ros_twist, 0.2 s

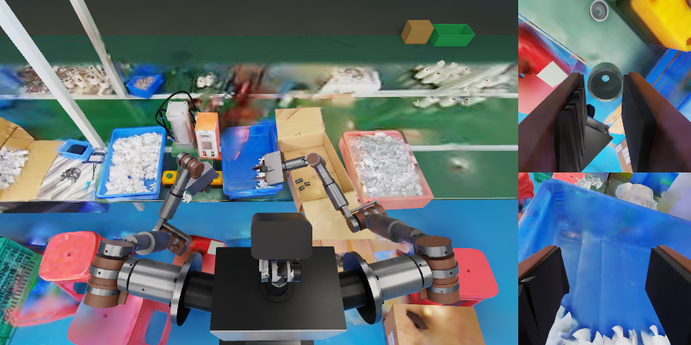R 547 47 144, 8 86 -51, 95 9 31, 43. L 491 273 109, 11 -18 -98, 62 -75 21, 19. Camera -189 49 1273, 55 -1 -84, -1 -100 1

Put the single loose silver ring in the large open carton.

right_twist: {linear: {x: 0.000, y: 0.000, z: 0.000}, angular: {x: 0.00, y: 0.00, z: 0.00}}
right_gripper: {position: 0.044}
left_twist: {linear: {x: 0.034, y: -0.242, z: 0.137}, angular: {x: -0.42, y: -0.62, z: -1.07}}
left_gripper: {position: 0.012}
